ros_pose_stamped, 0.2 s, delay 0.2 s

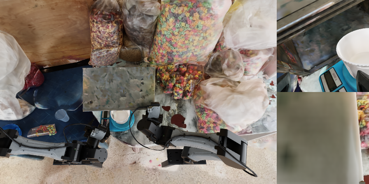R 237 -109 149, 95 2 -32, 3 -100 2, 20. L 152 152 150, 96 -21 -17, -26 -90 -36, 77. Camera -96 -22 943, 47 -2 -88, 0 -100 2
right_pose: {position: {x: 0.2373, y: -0.1092, z: 0.1491}, orientation: {x: -0.812, y: -0.017, z: -0.584, w: 0.000}}
right_gripper: {position: 0.0200}
left_pose: {position: {x: 0.1516, y: 0.1519, z: 0.1502}, orientation: {x: -0.731, y: 0.221, z: -0.644, w: 0.050}}
left_gripper: {position: 0.0766}

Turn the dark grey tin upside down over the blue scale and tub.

right_gripper: {position: 0.0000}
left_pose: {position: {x: 0.1362, y: 0.1341, z: 0.1614}, orientation: {x: -0.639, y: 0.367, z: -0.658, w: 0.154}}
left_gripper: {position: 0.0896}
